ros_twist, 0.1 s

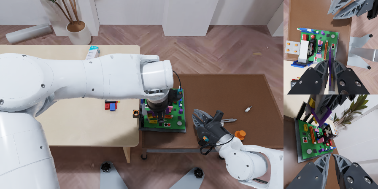R 414 -136 133, 80 43 -42, 57 -31 76, 13. L 406 14 151, 6 -15 -99, -99 -14 -4, 10. Camera 85 64 814, 51 3 -86, 5 -100 0

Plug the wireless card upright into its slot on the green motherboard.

right_twist: {linear: {x: 0.000, y: 0.000, z: 0.000}, angular: {x: 0.00, y: 0.00, z: 0.00}}
right_gripper: {position: 0.013}
left_twist: {linear: {x: 0.000, y: 0.030, z: -0.055}, angular: {x: 0.48, y: 0.17, z: -0.40}}
left_gripper: {position: 0.000}
